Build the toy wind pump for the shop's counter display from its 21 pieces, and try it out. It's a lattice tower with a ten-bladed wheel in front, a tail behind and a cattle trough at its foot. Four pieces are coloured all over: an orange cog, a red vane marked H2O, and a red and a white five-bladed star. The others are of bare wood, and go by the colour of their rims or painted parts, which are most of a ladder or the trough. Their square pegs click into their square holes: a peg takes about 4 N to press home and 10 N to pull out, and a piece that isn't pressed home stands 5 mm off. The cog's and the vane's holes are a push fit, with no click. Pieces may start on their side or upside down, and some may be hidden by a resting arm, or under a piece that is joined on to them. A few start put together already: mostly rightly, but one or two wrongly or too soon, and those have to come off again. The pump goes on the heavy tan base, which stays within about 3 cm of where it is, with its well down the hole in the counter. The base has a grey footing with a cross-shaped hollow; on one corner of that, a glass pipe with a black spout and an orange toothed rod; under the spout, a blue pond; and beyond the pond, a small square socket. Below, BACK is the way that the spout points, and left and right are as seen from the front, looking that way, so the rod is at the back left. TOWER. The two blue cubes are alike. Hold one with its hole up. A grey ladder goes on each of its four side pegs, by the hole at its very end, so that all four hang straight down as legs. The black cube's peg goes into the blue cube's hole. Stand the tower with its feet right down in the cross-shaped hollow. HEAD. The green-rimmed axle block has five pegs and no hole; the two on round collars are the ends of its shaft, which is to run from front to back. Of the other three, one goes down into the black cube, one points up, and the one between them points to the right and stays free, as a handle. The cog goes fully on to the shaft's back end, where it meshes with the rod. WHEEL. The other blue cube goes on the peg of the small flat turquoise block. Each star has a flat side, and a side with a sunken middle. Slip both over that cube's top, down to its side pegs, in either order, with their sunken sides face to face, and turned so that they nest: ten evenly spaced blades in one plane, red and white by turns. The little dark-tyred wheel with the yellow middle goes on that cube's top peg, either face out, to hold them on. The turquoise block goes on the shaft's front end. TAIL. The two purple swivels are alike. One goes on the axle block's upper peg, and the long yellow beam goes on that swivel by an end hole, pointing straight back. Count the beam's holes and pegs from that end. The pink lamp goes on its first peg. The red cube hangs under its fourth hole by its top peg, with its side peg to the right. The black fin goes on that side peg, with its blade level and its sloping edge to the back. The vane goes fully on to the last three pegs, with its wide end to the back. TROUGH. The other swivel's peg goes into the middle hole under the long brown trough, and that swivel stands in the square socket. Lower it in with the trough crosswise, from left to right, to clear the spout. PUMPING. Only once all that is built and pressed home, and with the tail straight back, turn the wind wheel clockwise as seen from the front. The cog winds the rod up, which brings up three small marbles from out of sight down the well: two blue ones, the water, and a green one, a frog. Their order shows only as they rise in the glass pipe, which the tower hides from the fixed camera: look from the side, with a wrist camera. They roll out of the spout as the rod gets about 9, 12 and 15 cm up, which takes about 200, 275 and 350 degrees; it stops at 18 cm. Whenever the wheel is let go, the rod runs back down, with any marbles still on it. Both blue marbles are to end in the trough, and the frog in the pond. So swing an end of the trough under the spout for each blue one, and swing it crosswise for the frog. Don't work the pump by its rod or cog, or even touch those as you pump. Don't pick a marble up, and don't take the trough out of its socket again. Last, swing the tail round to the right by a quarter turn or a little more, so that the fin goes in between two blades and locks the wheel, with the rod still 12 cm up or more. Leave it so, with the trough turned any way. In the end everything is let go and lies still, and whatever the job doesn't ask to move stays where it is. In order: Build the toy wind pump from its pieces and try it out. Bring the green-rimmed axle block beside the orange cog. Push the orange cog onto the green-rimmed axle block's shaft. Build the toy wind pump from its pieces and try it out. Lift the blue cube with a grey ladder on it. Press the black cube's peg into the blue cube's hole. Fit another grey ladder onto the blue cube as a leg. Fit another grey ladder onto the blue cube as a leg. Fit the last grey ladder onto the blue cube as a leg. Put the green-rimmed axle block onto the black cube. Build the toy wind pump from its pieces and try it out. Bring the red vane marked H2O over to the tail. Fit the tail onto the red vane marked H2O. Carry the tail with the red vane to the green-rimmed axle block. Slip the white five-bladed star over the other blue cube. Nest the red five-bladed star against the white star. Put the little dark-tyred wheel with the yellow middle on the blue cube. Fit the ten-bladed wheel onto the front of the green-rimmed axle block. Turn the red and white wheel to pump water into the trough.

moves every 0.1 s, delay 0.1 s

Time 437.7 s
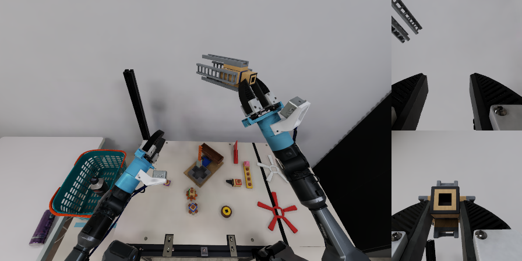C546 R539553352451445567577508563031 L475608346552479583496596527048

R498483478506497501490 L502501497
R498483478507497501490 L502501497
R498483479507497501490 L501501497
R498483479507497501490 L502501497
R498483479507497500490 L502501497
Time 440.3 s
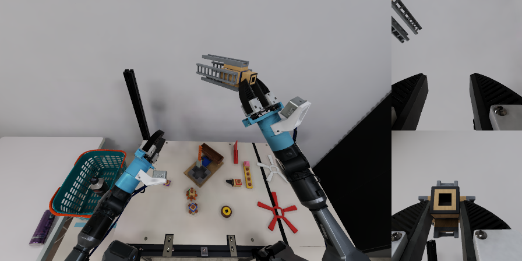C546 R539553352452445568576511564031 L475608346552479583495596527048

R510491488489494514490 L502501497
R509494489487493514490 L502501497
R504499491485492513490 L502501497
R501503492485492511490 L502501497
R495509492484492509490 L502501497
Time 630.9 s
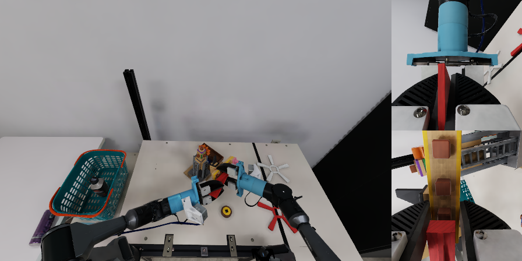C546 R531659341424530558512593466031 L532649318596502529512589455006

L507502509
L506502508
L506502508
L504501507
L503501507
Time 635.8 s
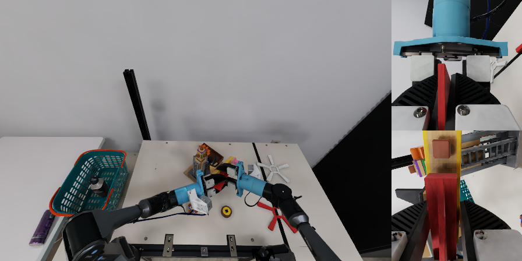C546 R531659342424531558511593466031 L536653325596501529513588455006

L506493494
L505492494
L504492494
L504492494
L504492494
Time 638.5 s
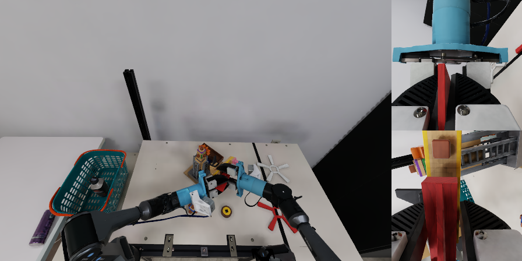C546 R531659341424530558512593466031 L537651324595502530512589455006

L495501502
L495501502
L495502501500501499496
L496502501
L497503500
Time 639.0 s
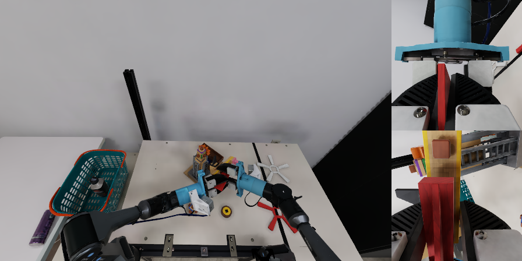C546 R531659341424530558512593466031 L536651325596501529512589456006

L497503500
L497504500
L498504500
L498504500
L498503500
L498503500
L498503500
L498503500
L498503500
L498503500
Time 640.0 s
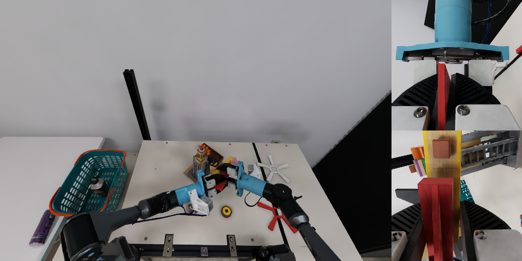C546 R531659341424530558512593466031 L536651325596501529512589456006

L499502500
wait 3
L499501501
L499502501501500501496
L498502502
L498503501
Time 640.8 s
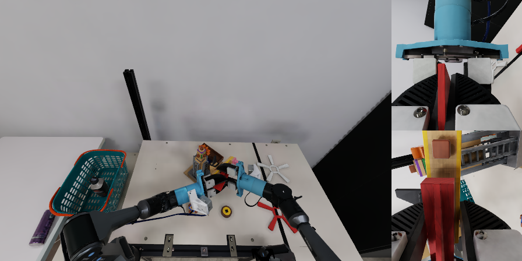C546 R531659341424530558512593466031 L535651325596501529512589456006

L498503501
L498503502
L498503502
L498503502
L498504503
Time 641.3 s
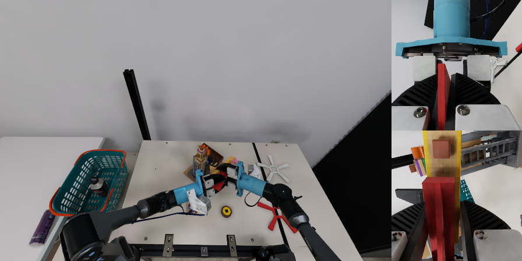C546 R530659341424530558512593466031 L535652325596501528512589457006

L497505504
L497506505
L497506506
L497506507
L498506507
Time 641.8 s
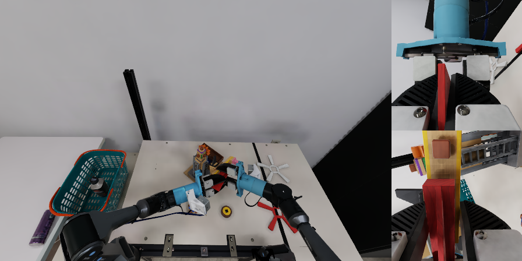C546 R530659341424530557512593466031 L534652325596500527512590457006

L498506507
L498506507498497501496
L498506507498497501496
L498507507499498501496
L498506507
L498506507499498501496
L498506507499497501496
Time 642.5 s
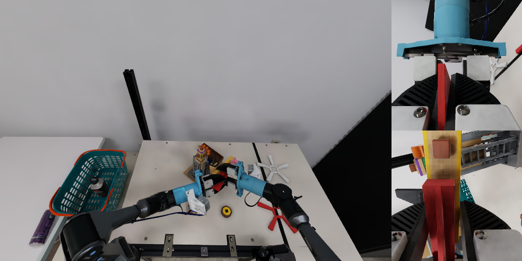C546 R530659341424530557512593466031 L534652325596500527512589457006

L498506507499497501496
L498507507499498501496
L498506507499498501496
L498506507498498501496
L498507507498498502496
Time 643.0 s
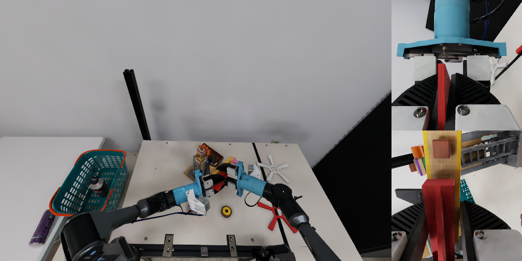C546 R530659341424530557512593466031 L534652325596499527512589457006

L498506507498498502496
L498506507499497502496
L498507507499497502496
L498507507499497502496
L498506507499497502496
L498506507499498502496
L498507507499498502496
L498506507498497502496
L498506507498497502496
L498507507499497502496
L498507507499497502496
L499506507499498502496
L499506507499498502496
L500507507498497502496
L500507507498497502496
L500506508499498502496
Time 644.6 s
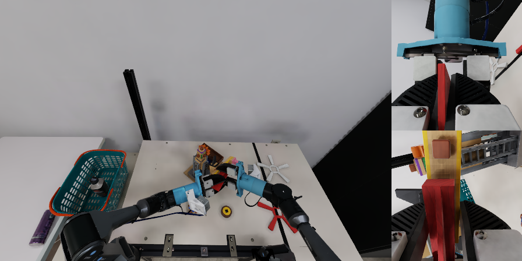C546 R530659341424530557512593466031 L534652325596499527513589457006

L500504509499498502496
L500506508499498502496
L501508507499498502496
L501505508499498502496
L501503510499498502496
L501504509499498501496
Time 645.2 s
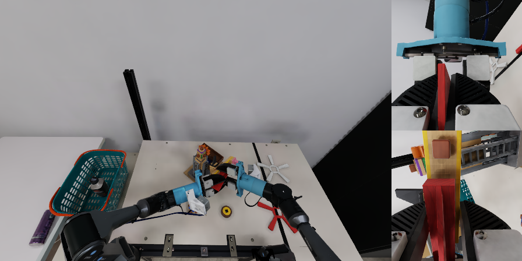C546 R530659341424530558512593466031 L534652325596500527512589457006

L501505509499498501496
L500505507499497501496
L499504506499498501496
L498504505
L498504505
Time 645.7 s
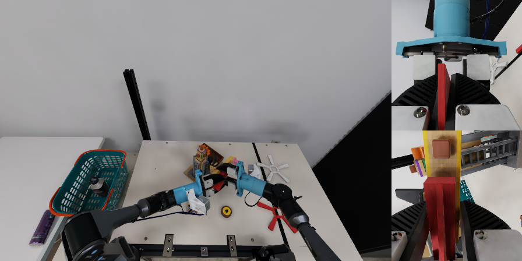C546 R531659342424530558512593466031 L534652325596500527513589456006

L498504506
L498504505
L498504505
L498504506
L498504505
L498504505
L498504505
L498504506
L498504505
L498504505
L498504505
L498504505
L498504505
L498504505
L498504505
L498503505
L498503505
L498504505
L498504505
L498503505
L498503505
L498504505
L498504505
L498503505
L498503505
L499503505
L499503504
L500502505
L502502506
L501501506
L500500506
L499499504
L498499503
L499500501
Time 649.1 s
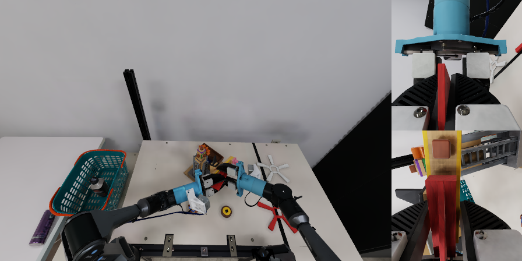C546 R531659341424530558512593466031 L534652326596500527512589456006

L499501500
L499502500
L500504500
L501504501
L503504503
L503502504
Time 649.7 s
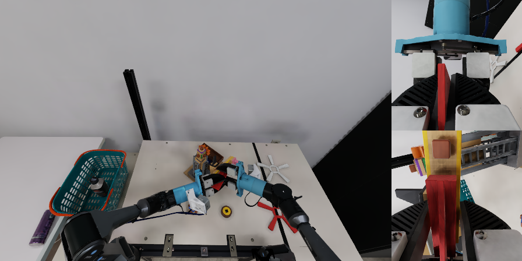C546 R530659341424530558512593466031 L534652326596500528513589456006

L503501505
L502499505
L501498505
L500500504
L499501502
L499501503
L500501503
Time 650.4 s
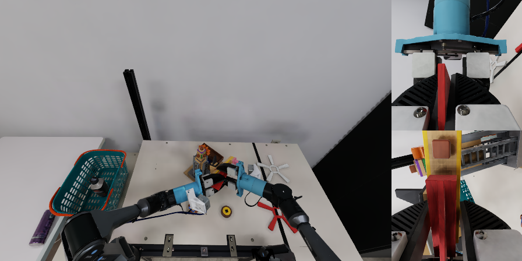C546 R531659342424530558511593466031 L534652326596500528512589456006

L499501503
L499501503
L500501503
L500501503
L499501503
L499501503
L500501502
L500501503
L499501503
L499501503
L500501503
L500501503
L499501503
L500501502
L500501503
L500501503
L499501503
L500501502
L500501503
L499501503
L499501503
L500501502
L500501502
R500499500 L497505507499497502496
R500498500 L494510511498495503496
R501497500501500500490 L491513515497494504496
R501496500 L489517519496492505496
R501495500502500501490 L486521523495491506496
R501495500 L484524525494490507496
R501494500 L482526527493489507496
R501493499 L480530529492488508495
R502492499503500501490 L478533531491487509495
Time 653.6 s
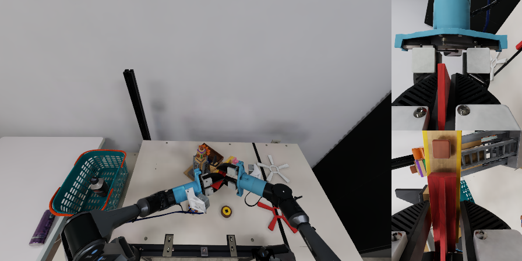C546 R531659342424530558511594467031 L533653327596501529512589456006

R502492500503501501490 L476535534490486509495
R502492499 L476535534490486509495
R502492499 L476535533490486509495
R502492500 L477534533490486509495
R502492500 L477534533490486509495
R501494499502500501490 L482527526493489507495
R501495499 L486521520495492505495
R500496499501500500490 L489516517496493504495
R501496499 L489516517495493504495
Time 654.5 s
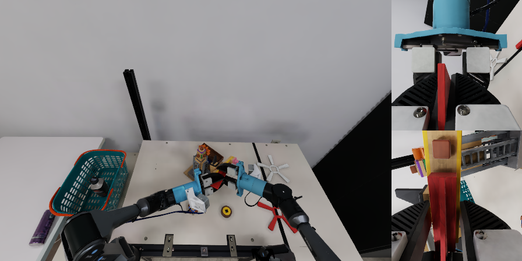C546 R531659342424530558511594467031 L533653327596501529512589456006

R500497499 L490515515496494504495
R500498499 L492511512497495503495
R500498499 L493509510498496503495
R500499499500499500490 L495508508498497502495
L496506506499498502496
R499499499 L497504504
L497504504499498501495
R499499499 L498502503499499500495
R499500499 L499501501
L498501502
L498501502
L498501502
L498501502
L498501502
L499501502
L499501502
L499501501
L499501502
L499501502
L499501502
L499501502
L499502502
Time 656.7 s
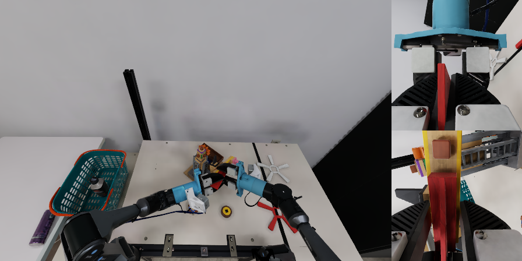C546 R530659342424530558511594467031 L533653327596501529512589456006

L499502502
L499502501
L499501501
L499502502
L499502502
L499502502
L499502502
L499501502
L500501502
L500501502
L500501502
L500501502
R501499501 L499505503499499501496
R502498502500501500490 L499508503499499502496
R502497502 L496512507498498503496
R502496502501501500490 L493515512496496504496
R503495502 L491519515494493505496
R503494502502502501490 L490523519493490506496
R503493502 L486526523492490505496
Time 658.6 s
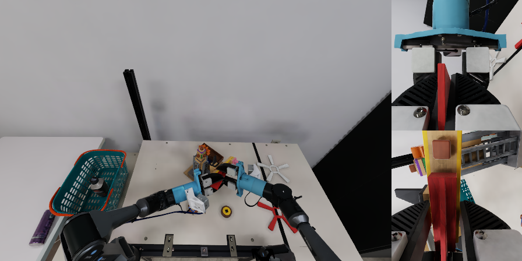C546 R531659341424530557511593466031 L533653327596501529512589455006

R503492502503502500490 L482528526492490505495
R504491502503502501490 L479532530492490506496
R504490502503502501490 L476536534492490508496
R504490502503502501490 L477536533492489510496
R504490502503502501490 L478536532492488512496
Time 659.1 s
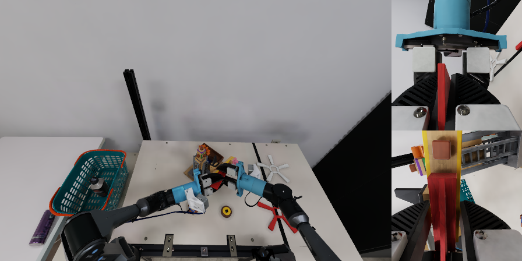C546 R530659341424530557512594467031 L533653327596500528512589456006

R504490503503503501490 L480537532491486512496
R504490503503503501490 L480537531490484512496
R504490503503502501490 L480535531489484510496
R504490503503502501490 L480534532488484508496
R504490503503503501490 L479534532488487506496
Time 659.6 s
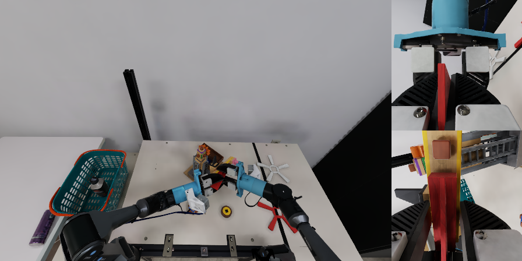C546 R531659341424530557511594466031 L533653327595502530512589456006

R504490503503503501490 L477533533489488505496
R503492503502502500490 L483526524493492505496
R502494502 L488520517496495505496
R502495502 L492515513497496505496
R502495503 L492516514497495505496
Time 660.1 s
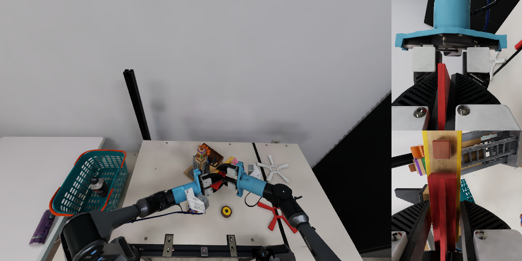C546 R530659341424530557511594466031 L533653327596501529512589455006

R502495503501502500490 L494512510498497503496
R502496503 L496508507499498503496
R502497503 L498507505500499502496
R502497503 L499506503
R501497503 L500504502500500502496
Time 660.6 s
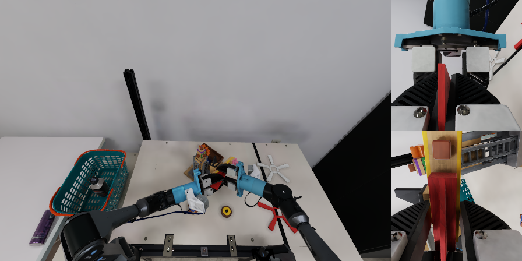C546 R530659341424530557511593466031 L533653327596502529512589456006

R501498503500501500490 L501503500501501501496
R502498503 L501501499
R502498503 L502500497502502500496
R501498503 L503498495502502500496
R501498503 L503498496502502500496
R501498503 L503499496502502500496
R501498502 L503499496502502500496
R501498503 L503499496502502500496
R501498503 L503499496502502500496
R501498503 L503498496502502500496
R501498503 L502499496
R501498502 L502499496
R501498502 L502499496
R501498502 L502499496
R501498502 L502499496
R501498502 L502498497
R501499502 L502499497
R501499502 L502499497
R501499502 L502498497
R501499502 L502498497
R501499502 L502498497
R501499502 L502499497
R501499502 L502498497
R501499502 L502498498
R501499502 L502499498
L502499498
L502499498
L501499498
L501499498
L501499498500501500516
L501499498500501500516
L501499499500501500512
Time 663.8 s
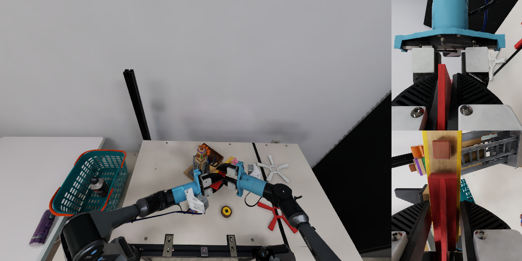C546 R531659342424530558512594467031 L533653326596502528511590457019

hold
R499501499
R499501498
hold
L493499497
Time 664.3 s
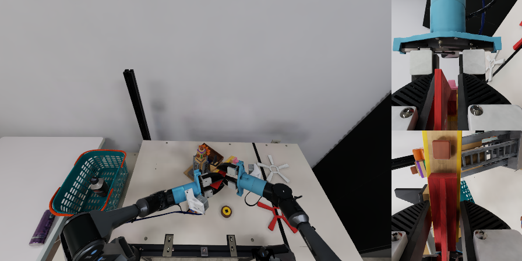C546 R531659342424530558512594467031 L533653326596502527511589457021

L485499494
R502496502501501501490 L476500491
R504491506502503501490 L472501488
R510480514506505501490 L479502490
R515470520509508501490 L488502493
